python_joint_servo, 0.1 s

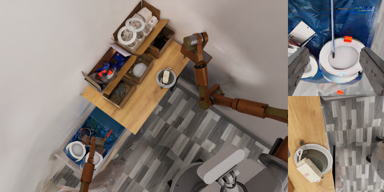R joints 9 98 115 -89 147 -132 -121, 564 -305 153, -1 -1 -100, -97 -25 1, 84. L joints 4 57 -37 -64 -47 82 29, 522 444 -244, -5 11 -99, -94 -35 1, 45. Camera 317 171 1295, 20 -13 -97, -56 -83 -1
right.servo_j([0.149, 1.707, 2.003, -1.556, 2.557, -2.297, -2.108])
right.gripper.move(0.084)
left.servo_j([0.075, 1.001, -0.644, -1.113, -0.828, 1.426, 0.507])
left.gripper.move(0.045)

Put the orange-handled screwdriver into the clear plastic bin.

left.servo_j([0.066, 0.950, -0.678, -1.242, -0.846, 1.523, 0.459])
